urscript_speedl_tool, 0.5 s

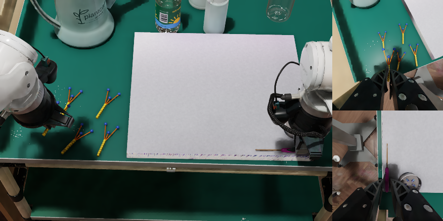R 269 839 481, 0 100 -1, 1 1 100, 19. L -223 792 503, 7 97 24, 91 3 -41, 4. Camera 870, 1 83 56, 100 -1 0

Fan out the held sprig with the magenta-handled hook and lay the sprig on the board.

speedl(in_tool([0.000, 0.000, 0.000, 0.00, 0.00, 0.00]), a=5) # right
rq_move(210) # right
speedl(in_tool([0.002, 0.001, -0.003, 0.00, -0.01, 0.00]), a=5) # left
rq_move(255) # left
